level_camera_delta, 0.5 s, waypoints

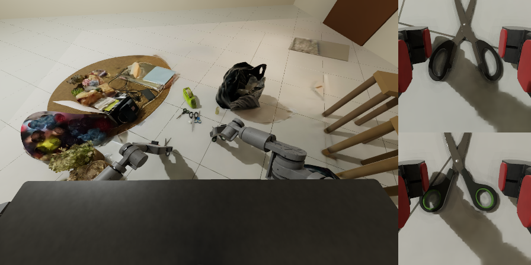R 169 928 568, -5 91 42, 99 -1 15, 106. L -286 927 444, 10 89 45, 97 2 -25, 106. Base. Camera 960, 0 85 53, 100 0 0

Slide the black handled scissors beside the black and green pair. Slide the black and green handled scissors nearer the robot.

R495506499500501501488 L500505502500500500494 B500500500
